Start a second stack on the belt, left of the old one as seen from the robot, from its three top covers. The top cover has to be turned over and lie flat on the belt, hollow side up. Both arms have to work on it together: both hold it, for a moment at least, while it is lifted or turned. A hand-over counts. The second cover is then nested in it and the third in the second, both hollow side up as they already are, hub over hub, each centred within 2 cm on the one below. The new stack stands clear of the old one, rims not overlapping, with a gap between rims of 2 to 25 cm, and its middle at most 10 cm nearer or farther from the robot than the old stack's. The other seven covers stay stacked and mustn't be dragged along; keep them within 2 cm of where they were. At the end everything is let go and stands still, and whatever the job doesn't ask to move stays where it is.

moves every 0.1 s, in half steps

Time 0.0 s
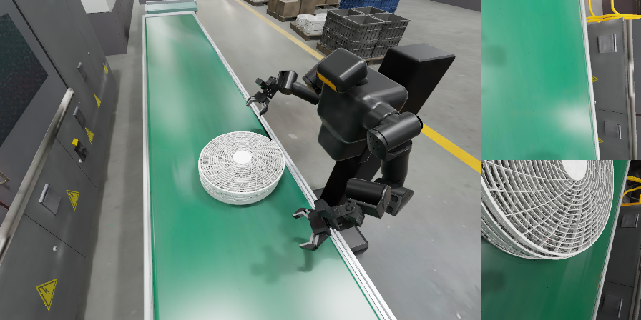C546 R516689531437560450436497577107e630670536 L546690341418557498496498600106e653685384

R497502497500502500460 L501502506495504505460
R495502497500504498460 L501506515492508508460
R492504492500504498460 L507518522489512510462
R488504491500506498460e498492516 L508518525487514513481e570470515
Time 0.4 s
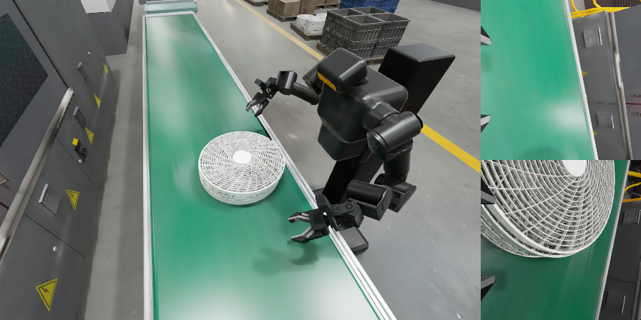C546 R514690530436560452439498579061e629671536 L545690345413549500504506600065e659683389

R488504491500506500468e500488518 L513522524489512510493e572464499
R492506492502504499480 L516524520486512507500
R492506490501504496493 L510520525485514511500
R490502489500504498500 L508522527487514509500e551466486
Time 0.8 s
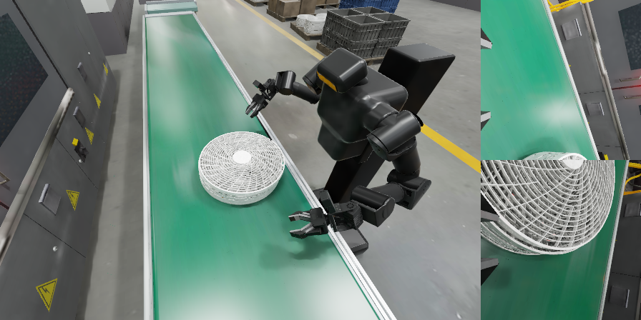C546 R512691528436562455442499581035e628670538 L546692349409541504512518598061e670677390

R488502491500506500500 L508522525487514509500e551462469
R488504491500506498500e493496511 L510522527485516511500
R490504491500506498500e494494515 L510522527487514511500
R492504492502504499500 L508520525487514511500e529470464
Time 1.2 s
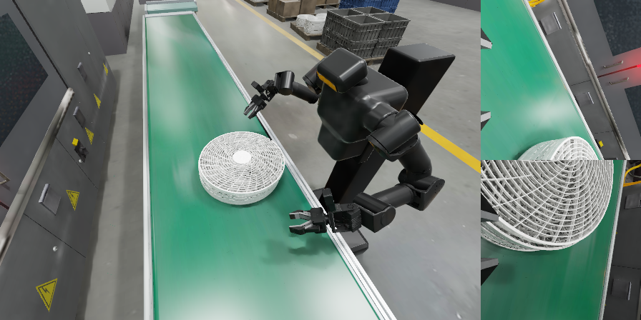C546 R510692527434563458446499584035e626670539 L547694354406532509519530594061e677671386

R490506489500504498500 L506518526487516513500e526470451
R488504489500504498500 L508522527487516509500
R488502491500506498500 L508522527487514509500
R488502491500506498500 L506516526485514513500e505490472
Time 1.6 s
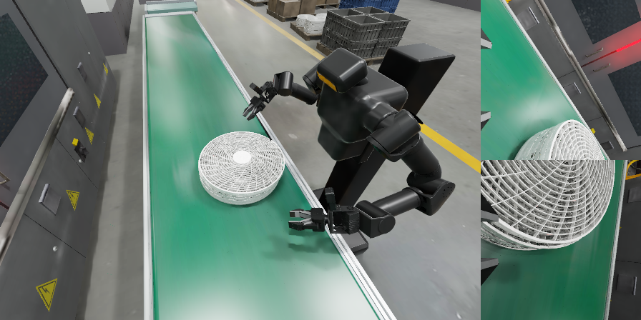C546 R508693526434564461450500586035e624671539 L548697359404524516525542587061e679668380

R488500489502504500500e490500508 L505516524487514511500e501490469
R488502489502506500500e489498510 L506518526487516511500
R490506491500506498500 L504514526485516513500
R490504491500504498500 L503514523487512511500
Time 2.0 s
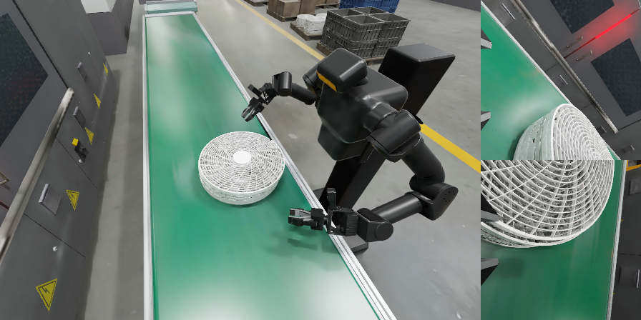C546 R506694524433565465454499589035e622672540 L549699365405517524530553579061e678668375

R488502489500504498500 L503512523487512513500
R488502489500506498500 L502512525484516515500
R488500491 L501512521487514513500
R488502491500504500500 L501512521487514513500
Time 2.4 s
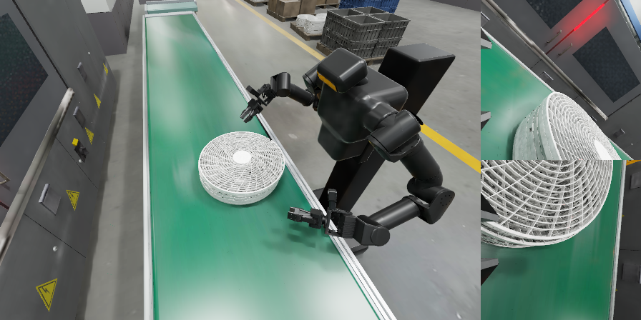C546 R504695522432566468457500590035e619674539 L550701370406511533532565569061e675670373

R488504491500508498500 L502512525486516515500
R488502489500506498500 L499510522487514513500
R486500488500504500500e485502504 L497510522487512513500
R488502491500506500500e485502504 L498508524486514515500
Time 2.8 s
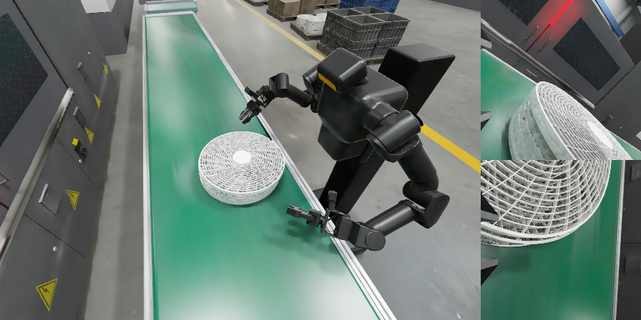C546 R502696521431567471461500592035e615676538 L550704375409505542531575559061e671672370

R489504493500506498500 L499510522487514513500
R488504491500506498500 L497508522487514513500
R486504490500506498500 L496508524484516515500
R488502491 L497508522487514513500
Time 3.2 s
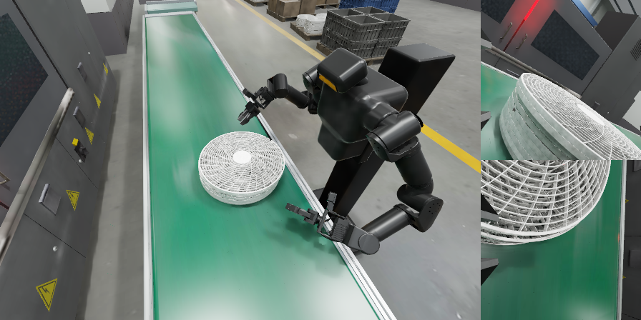C546 R499697519432568474465500594035e611678537 L550706380414501551529584547061e665675368

R488502491500504500500 L495506521487512513500
R490504491500508498500 L494508525486514515500
R490504489500506498500 L493504521488514516500
R486502488500506500500e482504498 L491504520486514515500
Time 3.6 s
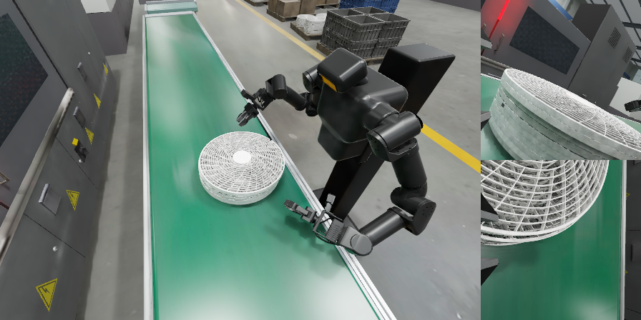C546 R497698518431569478470500595035e608680534 L550708385420499560524591534061e659677366

R488504491500506500500e482504498 L490504524486514515500
R489502495500506498500 L490502522488512514500
R489504493 L491502520488512514500
R488502491500504500500 L491504520488512514500
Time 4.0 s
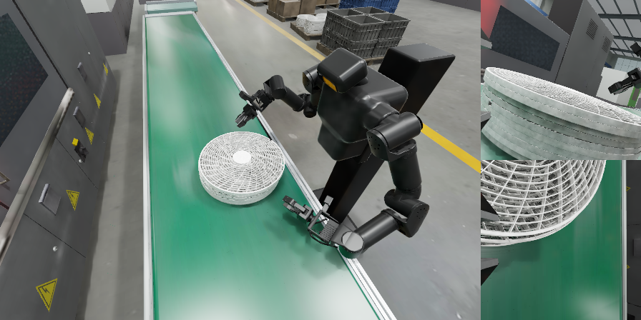C546 R496699517431570480473500596035e605681533 L549709389425498567519595524061e655679365

R491504494500506498500 L489502518489512512500
R492502492 L492500517491510510500e484498482
R491500494500504500500e489502502 L492500515492508508500e488496481
R493502496 L494502515490510508500
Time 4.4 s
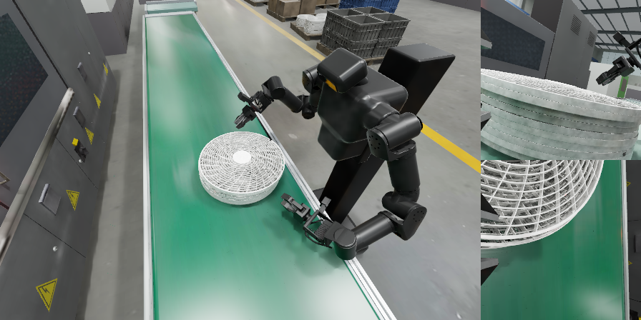C546 R494700515431571483476500597035e602682531 L547710393431498572513598515061e651679362

R494502501500504498500 L492500515492508508500
R494502499 L493498513494508507500
R493500496 L495500511494506507500
R494502499500502500500 L496500509494506507500
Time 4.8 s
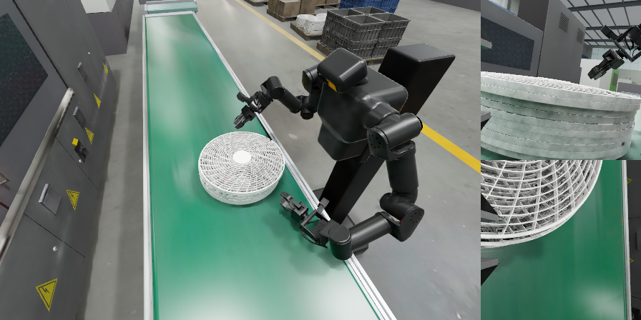C546 R493700515432571484478500597035e600682531 L546711395435498576509599510061e648680361

R497502497 L496498509497504505500
R497502497500502500500 L494498507497504503500
R497502497 L496500507495504503500e494494484
R497502497500504498500e494498507 L496500507495506505500e494494484
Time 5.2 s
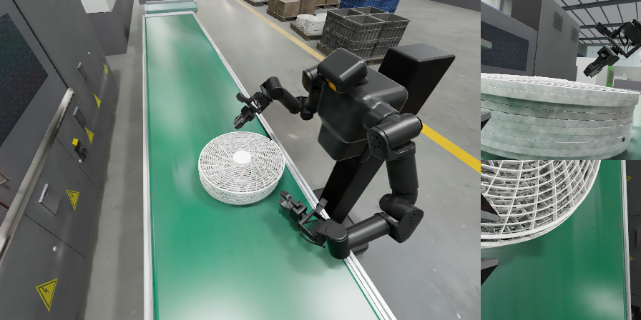C546 R492700514431571485479500598035e600683530 L545711396436499577507600507061e647679360

Re494496509 L498500508495506505500
R494498507 L496498507497504505500
R496500501 L496500509497504505500
R496502499500502500500 L494500509495506505500
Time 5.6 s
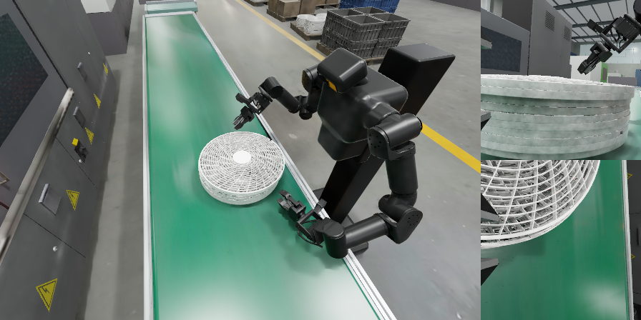C546 R492701514432572486480500598035e598683530 L545711398439499580503600503061e645679359

R497502497 L494498507495506505500
R497502497 L494498507497504505500
R497502497500502500500 L496500507497504503500
L497498505
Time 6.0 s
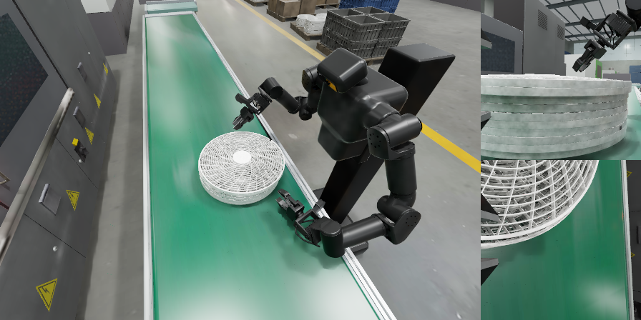C546 R491701513431572487482500598035e598683530 L544711399442500581501600500061e644679358

Re496494516 L499498504
Re498492518
R500502510
hold
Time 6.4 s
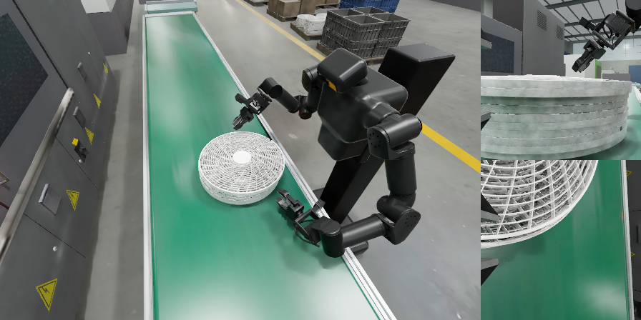C546 R491701514431572487482500598035e598682531 L544711399442500581500600500061e643679358

hold
hold
hold
hold
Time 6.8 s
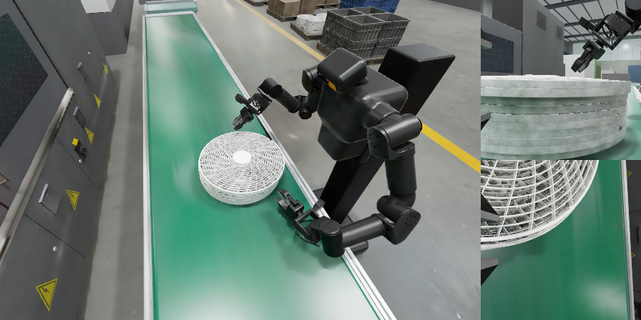C546 R491701513432572487482500598035e598682531 L544711400442500581500600500061e643679358

hold
hold
hold
hold
hold
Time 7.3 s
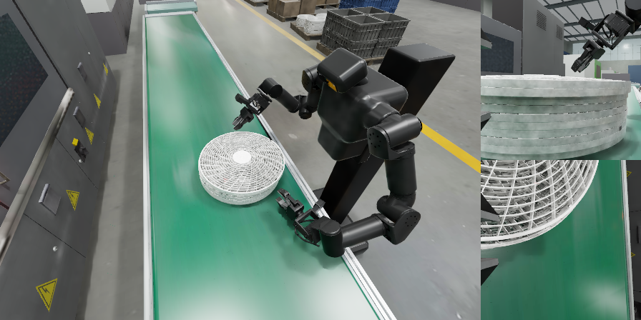C546 R491701513432572487482500598035e598682532 L544711400442500582500600500061e643679358

R498506500500500500483
R496512499500500500483
R498518500500500498489
R498516500
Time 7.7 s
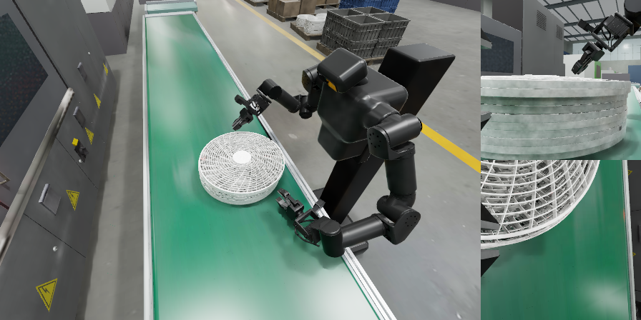C546 R490703514432572487482500598019e599682533 L544711400442500582500600500061e643679358

R498514500e507484531
R500510500500498500500e508482535
R503514505
R502512499
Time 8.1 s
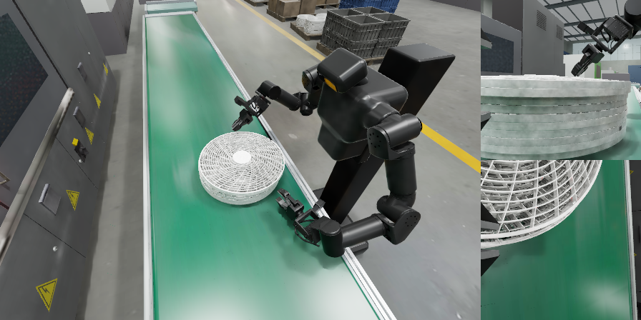C546 R490705514432572487482500598019e600679537 L544711400442500582500600500061e643679358

R502510499
R502510499e505486522
R500510498e504484526
R501512502
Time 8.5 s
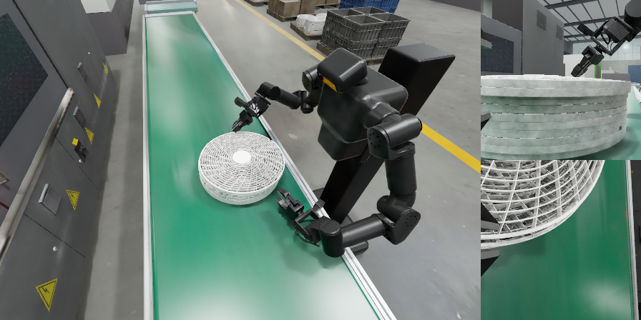C546 R490706514431572487482500598019e601678540 L544711400442500582500600500061e643679358

R502510499
R502510499
R502510499
R502508499e502488519
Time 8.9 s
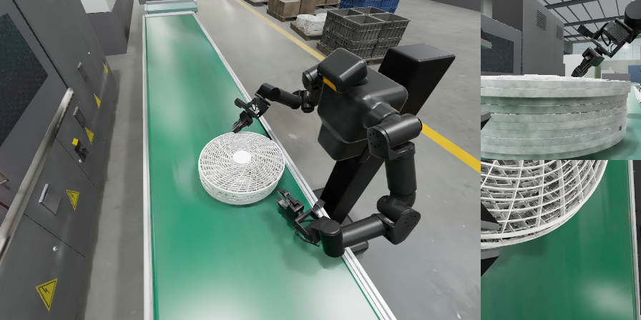C546 R490708514431572487482501598019e602677541 L544711400442500582500600500061e643679358

R500508498e501486521
R502510500
R502510499
R500506498
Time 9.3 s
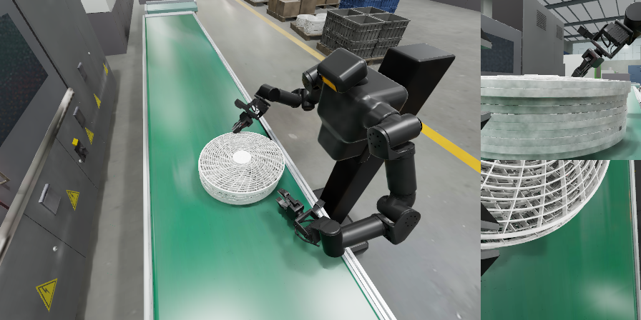C546 R490710514432572487481500598019e602675543 L544711400442500582500600500061e643679358

R500504498500500500481
R501502496500500500481
R502502499500500500491e500494510
Re500494510
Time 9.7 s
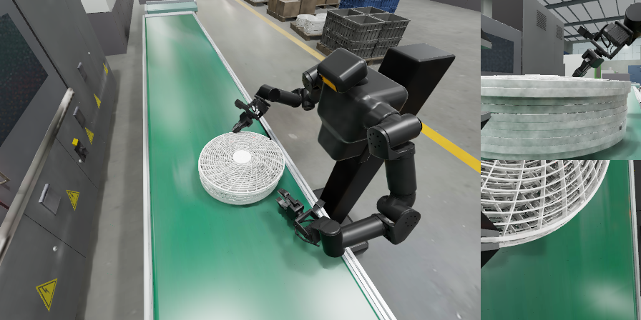C546 R490710513431571487482500598006e602675544 L544711400442500582500600500061e643679358

hold
hold
hold
hold
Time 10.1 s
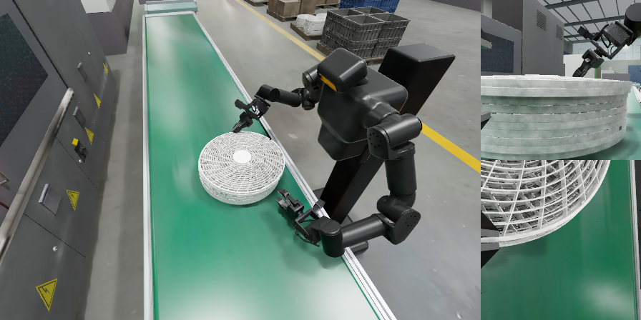C546 R490710514431572487482500598006e603675544 L544711400442500582500600500061e643679358

hold
R507500487 L495500503
R513500479 L492500508
R517500471 L491498510
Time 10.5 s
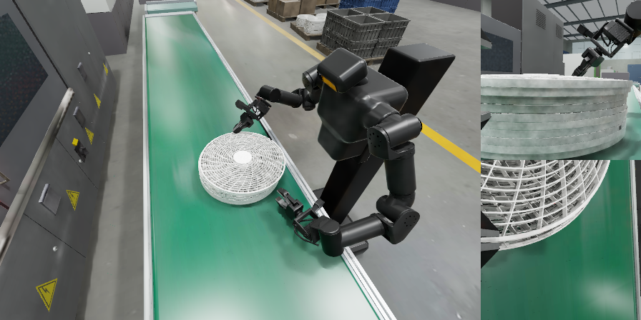C546 R491710513431571488482499598006e603675543 L544712401442500582500600500061e643680358

R515500473 L491498510
R512500476 L490498508
R511500478e503498503 L490498508
R513500479e503496505 L492498506
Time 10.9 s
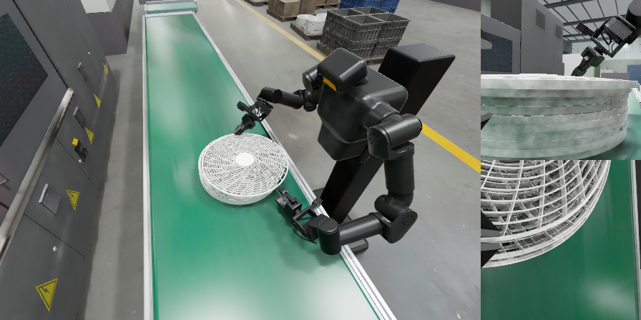C546 R494710508431572488482500598006e605676542 L542712403442500582500600500061e642680359

R511500482 L493498504
R511500482 L493498504
R511500482 L493498504
R508500485 L493498504
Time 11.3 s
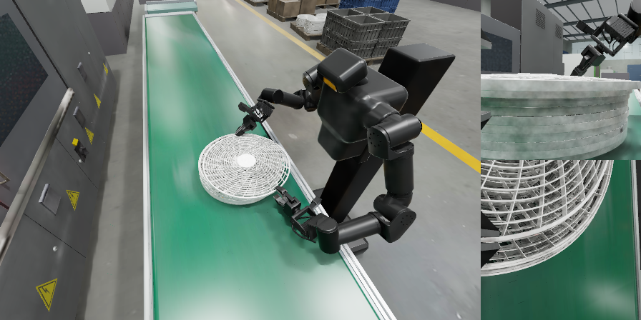C546 R495710506431572488482500598006e605676542 L542712404442500582501600500061e642681360

R507500487 L493498502
R507500487 L493498502
R507500487e500496508 L495498503
R507500487e498494508 L495500503
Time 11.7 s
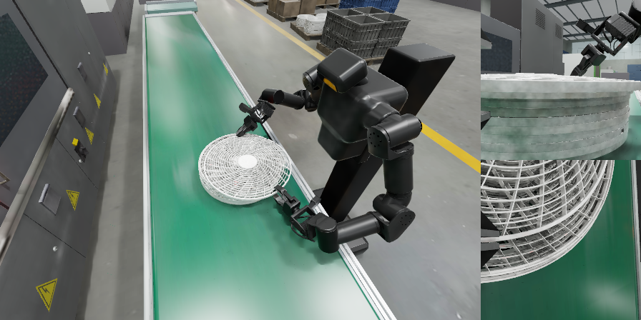C546 R496710504431572488482500598006e606676542 L541711405442500582501600500061e641681360

R507500489 L495500503
R507500489 L495498503
R505500489 L494498501
R505500489 L494498501
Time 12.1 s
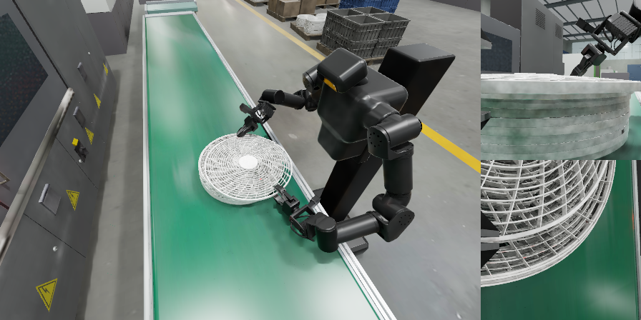C546 R497710503431572488482500598006e606676542 L540711405442500582500600500061e641681361

R507500487 L493498502
R507500487 L495500503
R507500487 L496500501
R507500489 L496500501
